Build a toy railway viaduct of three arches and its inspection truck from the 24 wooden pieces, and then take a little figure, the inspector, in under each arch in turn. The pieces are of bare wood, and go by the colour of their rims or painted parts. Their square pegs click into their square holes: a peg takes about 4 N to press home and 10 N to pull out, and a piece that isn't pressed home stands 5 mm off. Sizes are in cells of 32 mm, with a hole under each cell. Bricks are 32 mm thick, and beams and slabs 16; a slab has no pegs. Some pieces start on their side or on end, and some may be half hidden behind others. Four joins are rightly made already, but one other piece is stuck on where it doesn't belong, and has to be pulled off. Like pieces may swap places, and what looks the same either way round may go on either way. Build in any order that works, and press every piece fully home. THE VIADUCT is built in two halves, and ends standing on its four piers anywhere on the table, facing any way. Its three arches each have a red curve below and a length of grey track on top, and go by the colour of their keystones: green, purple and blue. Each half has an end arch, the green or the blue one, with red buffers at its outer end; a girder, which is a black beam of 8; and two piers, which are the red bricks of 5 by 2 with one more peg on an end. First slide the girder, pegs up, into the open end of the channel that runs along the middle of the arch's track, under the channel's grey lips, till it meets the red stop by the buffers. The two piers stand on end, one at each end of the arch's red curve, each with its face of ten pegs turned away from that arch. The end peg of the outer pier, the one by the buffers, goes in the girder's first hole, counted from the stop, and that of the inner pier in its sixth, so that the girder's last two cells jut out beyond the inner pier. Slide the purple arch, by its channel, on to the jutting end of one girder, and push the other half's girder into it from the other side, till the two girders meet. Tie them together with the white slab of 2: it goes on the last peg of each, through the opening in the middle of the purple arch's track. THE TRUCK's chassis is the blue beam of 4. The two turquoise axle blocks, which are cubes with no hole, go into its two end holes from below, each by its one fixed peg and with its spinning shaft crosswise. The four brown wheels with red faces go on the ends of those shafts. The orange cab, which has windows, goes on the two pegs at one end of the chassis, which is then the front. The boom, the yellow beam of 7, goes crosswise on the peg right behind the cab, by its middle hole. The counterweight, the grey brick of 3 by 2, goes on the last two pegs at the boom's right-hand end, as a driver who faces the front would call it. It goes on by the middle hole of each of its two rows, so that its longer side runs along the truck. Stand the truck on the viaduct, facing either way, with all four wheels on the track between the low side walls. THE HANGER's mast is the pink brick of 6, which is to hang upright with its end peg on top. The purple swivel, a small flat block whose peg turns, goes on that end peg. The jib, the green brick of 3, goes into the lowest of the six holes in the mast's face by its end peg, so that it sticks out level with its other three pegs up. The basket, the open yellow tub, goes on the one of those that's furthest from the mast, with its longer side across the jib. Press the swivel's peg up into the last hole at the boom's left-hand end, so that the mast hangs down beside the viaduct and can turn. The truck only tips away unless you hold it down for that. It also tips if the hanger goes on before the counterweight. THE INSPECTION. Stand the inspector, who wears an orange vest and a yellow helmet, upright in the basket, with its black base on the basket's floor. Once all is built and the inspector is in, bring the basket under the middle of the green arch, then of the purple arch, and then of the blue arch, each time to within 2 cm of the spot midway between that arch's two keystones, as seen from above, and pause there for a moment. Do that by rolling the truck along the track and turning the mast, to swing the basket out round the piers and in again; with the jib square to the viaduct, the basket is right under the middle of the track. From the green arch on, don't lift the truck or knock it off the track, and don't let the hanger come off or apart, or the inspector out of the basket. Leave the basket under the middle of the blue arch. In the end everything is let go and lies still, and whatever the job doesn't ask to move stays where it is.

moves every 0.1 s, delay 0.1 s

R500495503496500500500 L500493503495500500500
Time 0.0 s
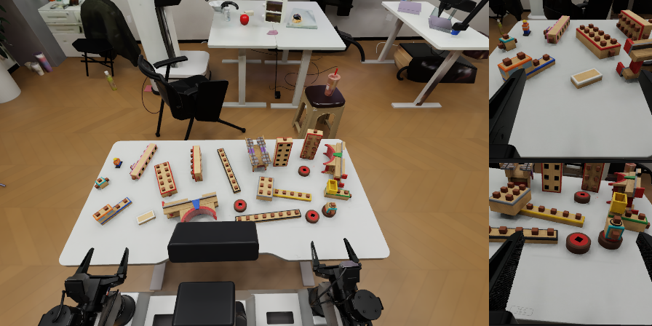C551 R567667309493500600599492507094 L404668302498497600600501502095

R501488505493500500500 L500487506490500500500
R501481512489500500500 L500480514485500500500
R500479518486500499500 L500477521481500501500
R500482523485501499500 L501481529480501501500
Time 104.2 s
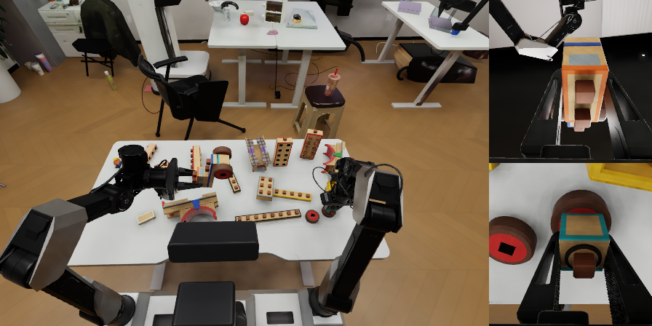C551 R587694348499600500600501499031 L472635342597520511491492599031

R496478500500506499490
R491477500501513499490
R486485499502515499490
R485493499502516499490
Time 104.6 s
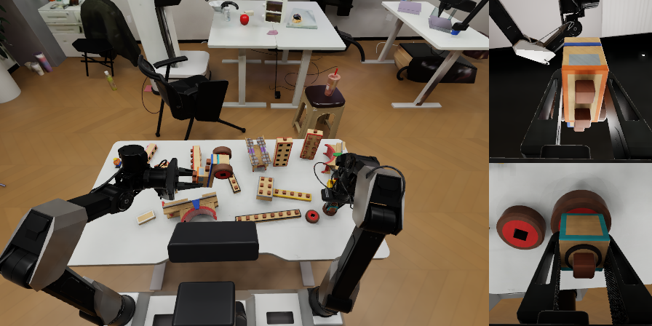C551 R585688348500600499599500486031 L472635342597520511491492599031

R485497497501517500490
R485498496501517500490
R485497495501517500490
R484497495501517500490
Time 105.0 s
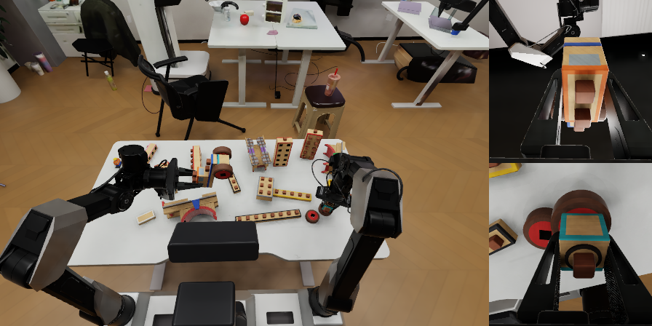C551 R580687346501600501592499460031 L472635342597520511491492599031

R485498495501517500490
R485498495501517500490
R486498494501517500490
R486498494501517500490
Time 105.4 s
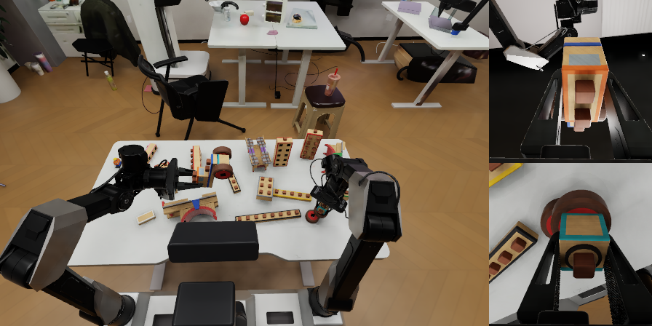C551 R575686344501600501577499437031 L472635342597520511491492599031

R486498493501517500490
R486498493501516501490
R486498493501516501490
R487499492501517500490
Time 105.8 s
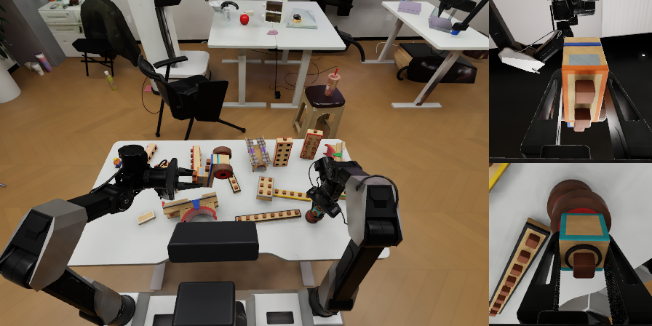C551 R570686341501600501558500419031 L472635342597520511491492599031

R487499492501517500490
R488499491500517501490
R488499491500517501490
R488499491501517501490
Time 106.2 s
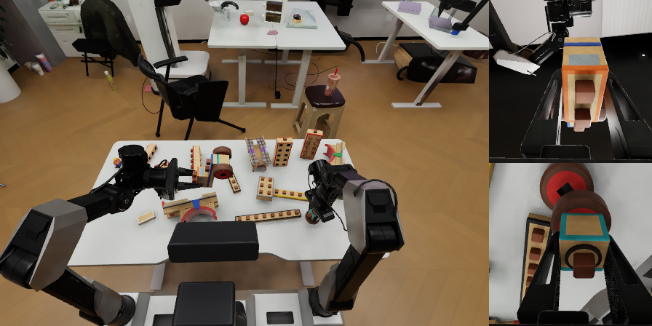C551 R565686338501600501534501406031 L472635342597520511491492599031

R488499491501517501490
R488499490501517500490
R488500490500517500490
R489499490500517501490
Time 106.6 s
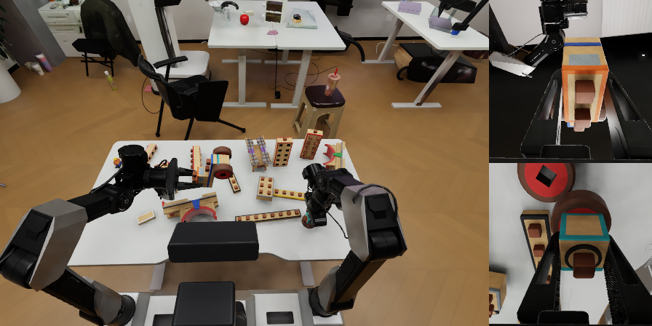C551 R561686334501600501507501400031 L472635342597520511491492599031

R490500490500517501490
R490500489501517501490
R489500489500516501490
R490500489500516501490
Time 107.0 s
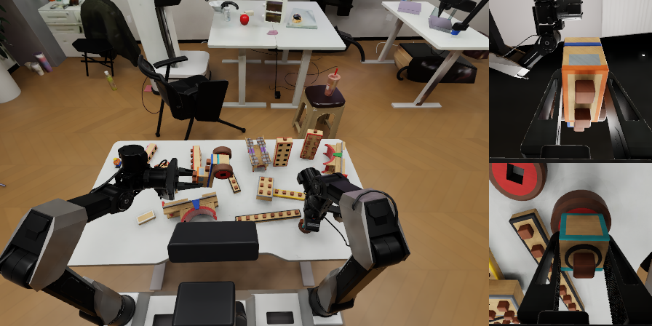C551 R557686330501600501477501403031 L472635342597520511491492599031

R493507492500511501490
R496512495500505501490
R498513496500503500490
R498511497
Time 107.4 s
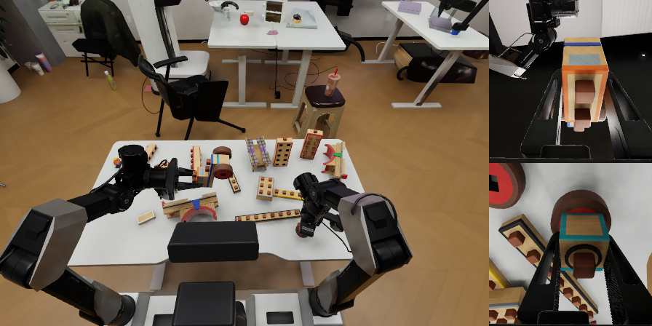C551 R556689328500600501467501406031 L472635342597520511491492599031

R498506498
R499505499
R500506500
R500508499
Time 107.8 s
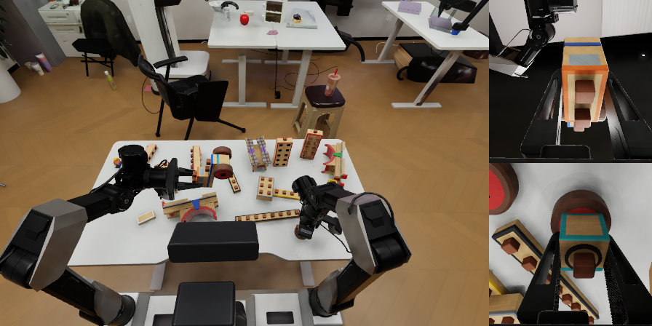C551 R555692327500600501466501406031 L472635342597520511491492599031

R500506499
R500504499
R500504499
R500503499
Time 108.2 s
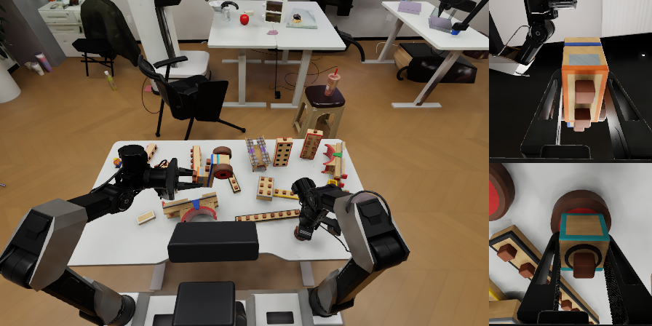C551 R555694327500600501466501406031 L472635342597520511491492599031

hold
hold
hold
R499501500500501500522
R500501500500501500522
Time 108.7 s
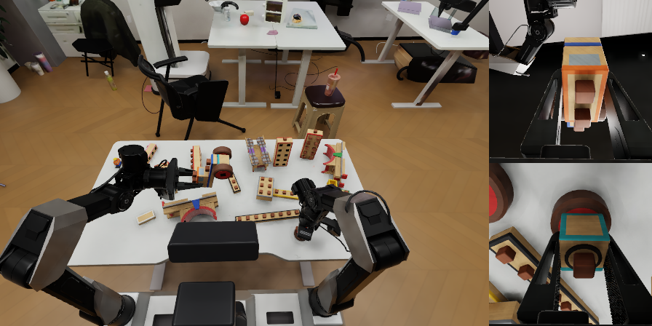C551 R555695327500600501466501406032 L472635342597520511491492599031

R500500500500500500518
hold
hold
hold
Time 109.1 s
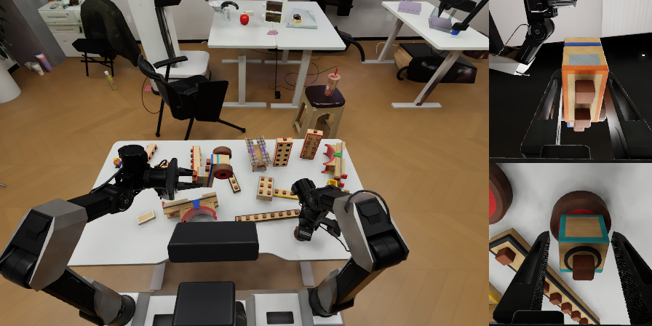C551 R555695327500600501465501406052 L472635342597520511491492599031

hold
R500492500
R500484500
R500473502
R500467502
R507471513502504500500
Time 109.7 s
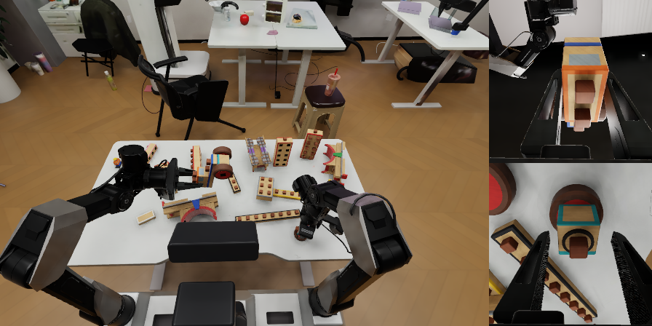C551 R556688326500600499465500406052 L472635342597520511491492599031

R514478524501508500500
R521492528500510500522
R521502525500509500522
R519505520500508500512
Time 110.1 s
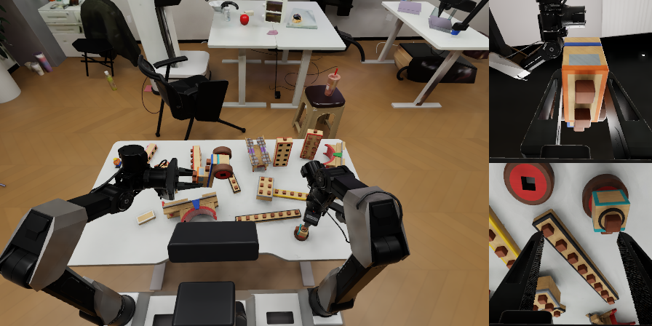C551 R560681334500600501457501410067 L472635342597520511491492599031

R515504517500507500500
R511503513500505500500
R509505509500504500500
R508506507500503500500
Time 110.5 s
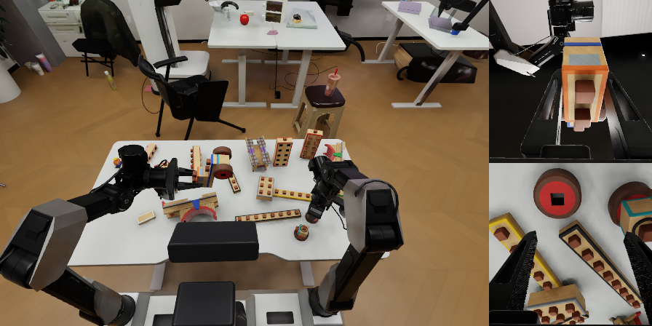C551 R565683340500600500449500414073 L472635342597520511491492599031

R507506505
R506506504500502500500
R505506504
R505506503500502500500
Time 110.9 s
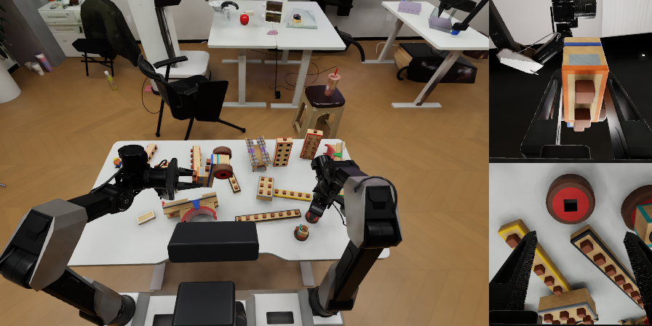C551 R568685343500600501447501415073 L472635342597520511491492599031

R505506503
R504504502
R502502501
hold
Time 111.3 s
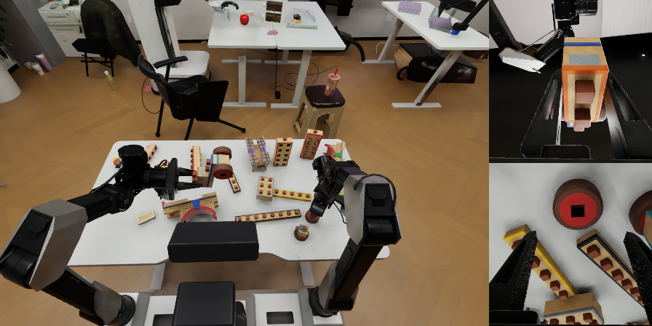C551 R569687343500600501446501416073 L472635342597520511491492599031

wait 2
R500507500499501500500
R500513500
R500519499499501499500
R501520499
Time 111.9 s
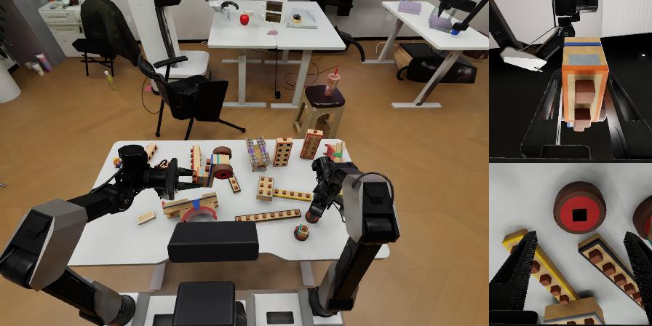C551 R569690344500600501445501416073 L472635342597520511491492599031

R501517499
R500514499
R500511499
R500510498
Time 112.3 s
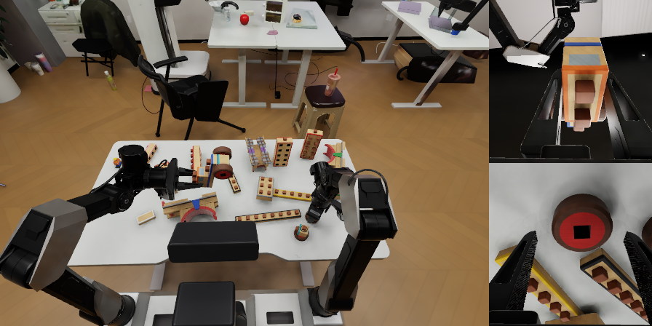C551 R569696344500600501445501416073 L472635342597520511491492599031

R500509499
R500507499
R500507499
R500507499
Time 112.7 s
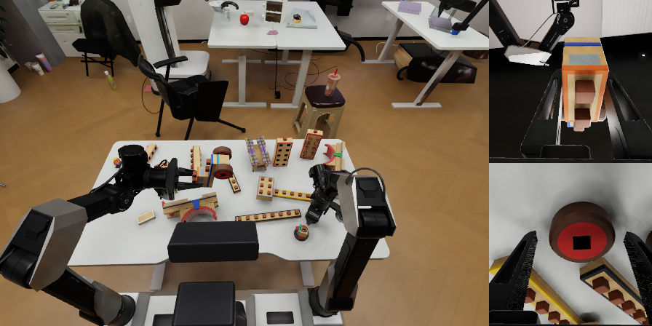C551 R569699344500600501445501416073 L472635342597520511491492599031

R501506499
R501504499499501500460
R501502500499501500460
R500501500500500500460
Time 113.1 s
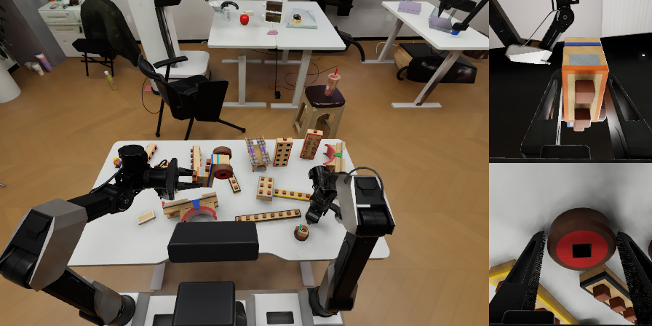C551 R569701344500600500445500417051 L472635342597520511491492599031

R500500500500500500460
R500500500500501500460
R500500500500501500460
hold
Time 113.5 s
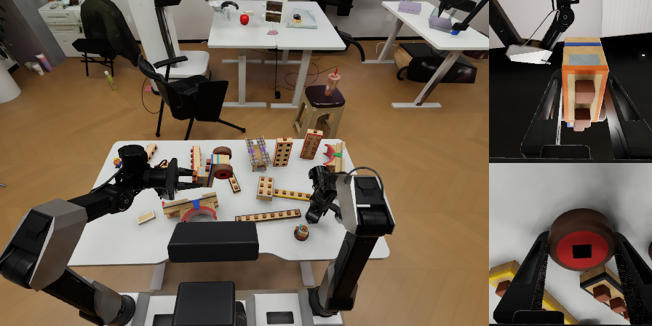C551 R569701344500600500445500417051 L472635342597520511491492599031

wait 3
R500492500
R500483500
R496470497501499500490
R493460494502497500490
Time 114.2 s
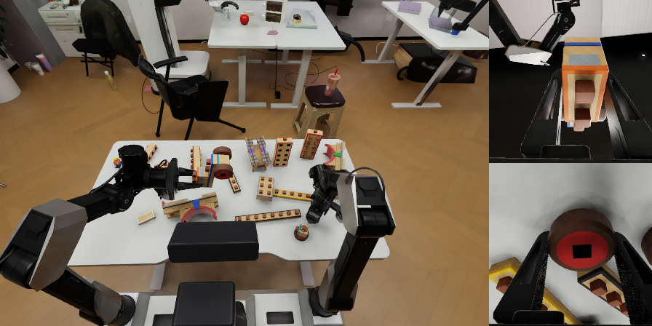C551 R569697342500600498444498417051 L472635342597520511491492599031

R483458484503492500490
R474461476503488501490
R475473475502488501490
R481484481502491500490
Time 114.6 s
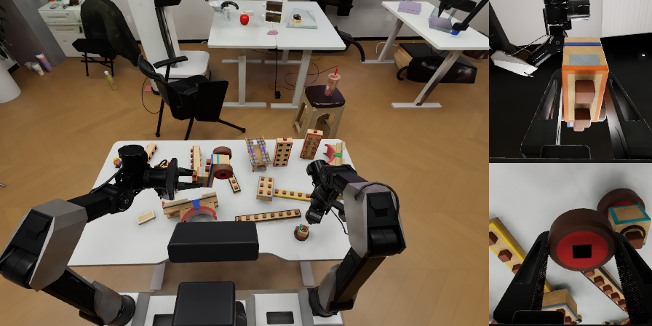C551 R563683335500600500453500412051 L472635342597520511491492599031

R486492486501493500490
R489495487499495500490
R491495489499496500490
R493496491500496501490
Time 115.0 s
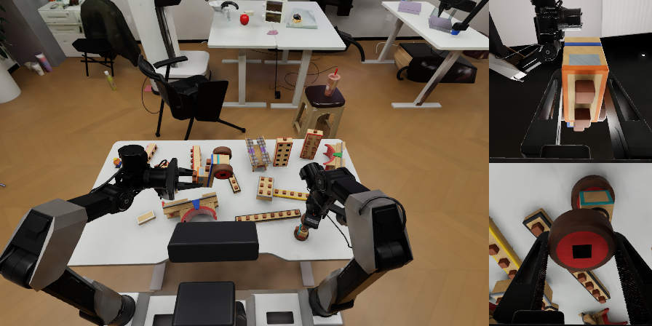C551 R558680330500600500460500408051 L472635342597520511491492599031

R495497495
R497501496
R498505497
R497506497500498500490
